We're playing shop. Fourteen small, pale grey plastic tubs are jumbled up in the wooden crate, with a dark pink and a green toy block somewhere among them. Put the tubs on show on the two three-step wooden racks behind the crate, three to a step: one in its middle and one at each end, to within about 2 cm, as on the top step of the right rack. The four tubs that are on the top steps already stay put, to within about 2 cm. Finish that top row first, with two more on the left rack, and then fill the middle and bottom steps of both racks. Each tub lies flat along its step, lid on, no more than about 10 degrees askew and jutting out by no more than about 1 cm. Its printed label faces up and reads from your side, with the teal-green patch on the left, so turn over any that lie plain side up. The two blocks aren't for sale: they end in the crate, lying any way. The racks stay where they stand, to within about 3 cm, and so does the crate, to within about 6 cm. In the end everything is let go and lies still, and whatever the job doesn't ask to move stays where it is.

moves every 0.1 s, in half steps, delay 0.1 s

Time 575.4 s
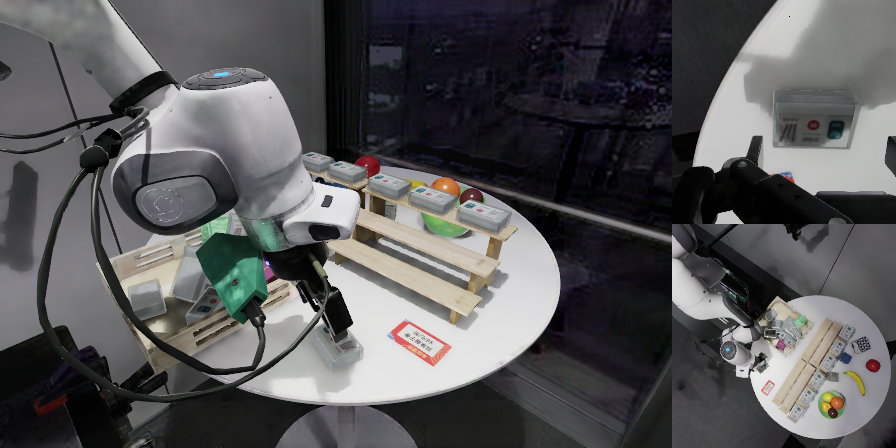C529 R494600347522597513449500586083e400460312

R504498504
R503498503
hold
hold
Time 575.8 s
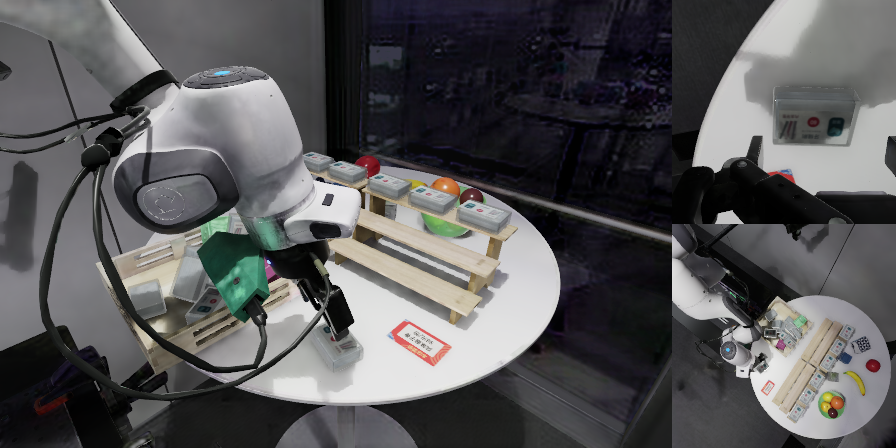C529 R494599347523596514449500586083e401460312

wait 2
R503520503500502503500
R507538507500504503500
R511548508
R513554510
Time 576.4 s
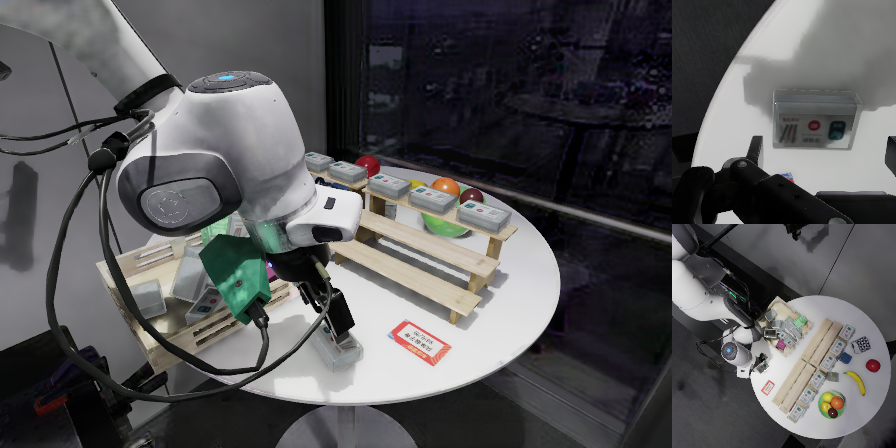C529 R494601347522597513449500586083e402461313

R514546508
R511534505
R511520503
R508510500
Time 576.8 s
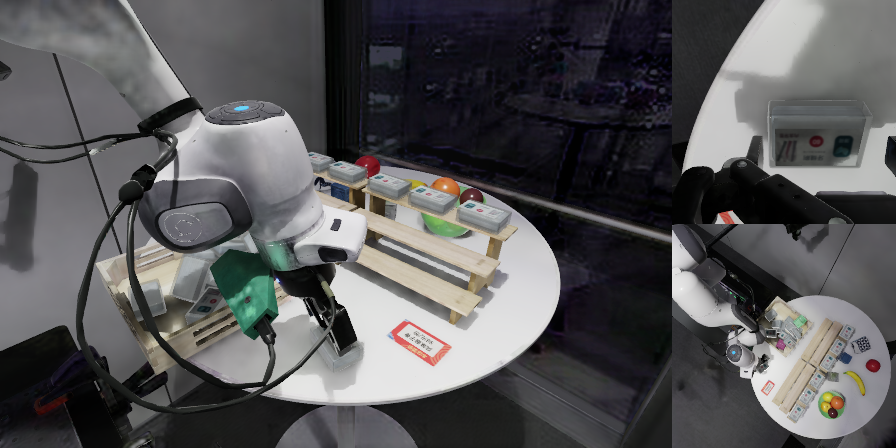C529 R495609349521597512451500587083e408464317

R506502500
R503500500
R503500500
hold
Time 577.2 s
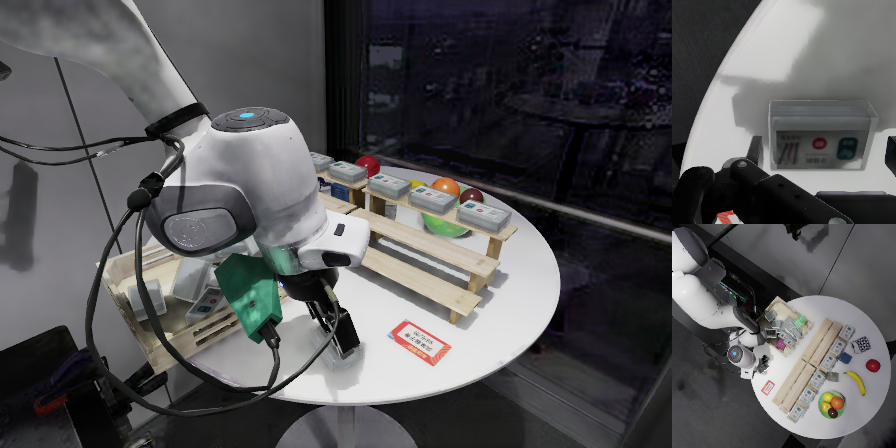C529 R496610349521597512451499587083e410465318

R503502500
R504504499
R504504499
R504504499
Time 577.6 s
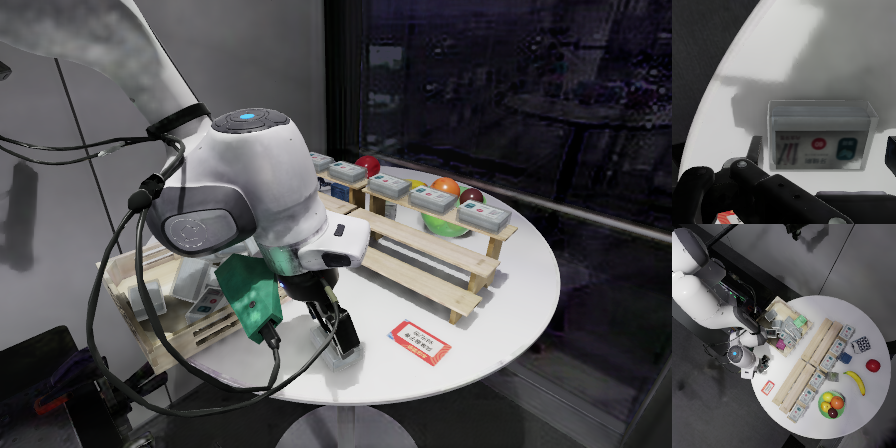C529 R496610349521597512451499587083e410465318

R503504500
R503504500
hold
R503502500
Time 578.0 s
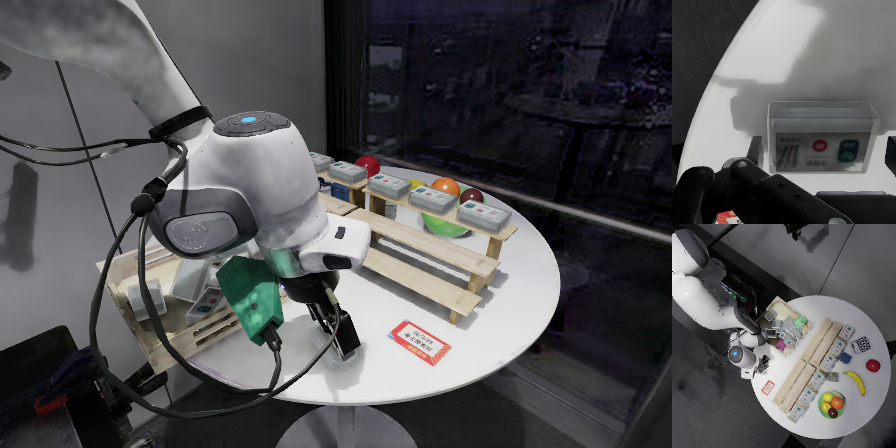C529 R496611349521597512451499587083e411465318

R504502499
R504502499
R503504497
R501504499
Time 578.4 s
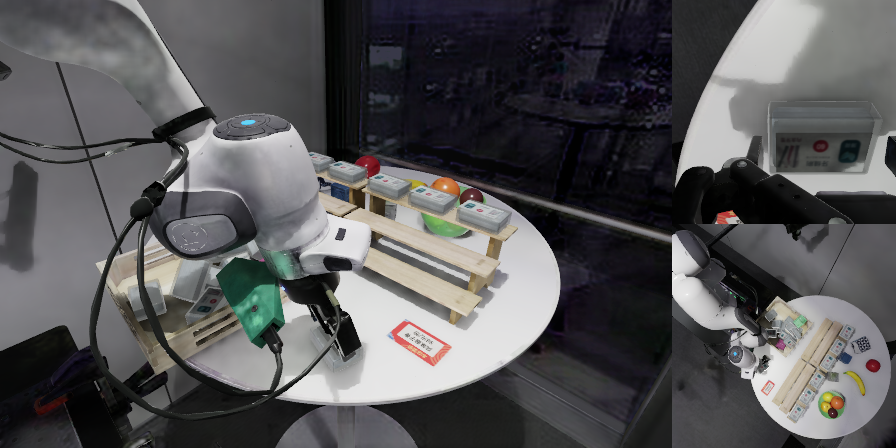C529 R497611349521597513451499587083e411466319

R501504499
R501504501
R503508503
R504512501
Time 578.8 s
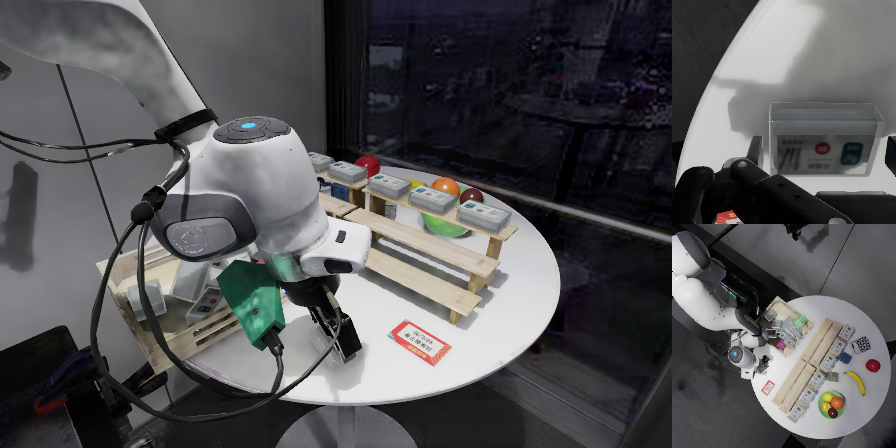C529 R497612349521597513451499587083e412466319

R504518501
R507522501
R506518500
R504512501
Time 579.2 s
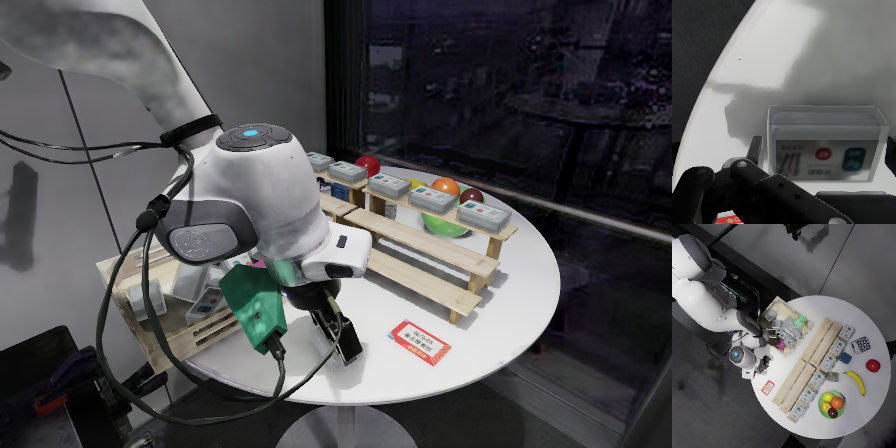C529 R497615350521597513451499587083e414467320

R503504500
hold
hold
hold
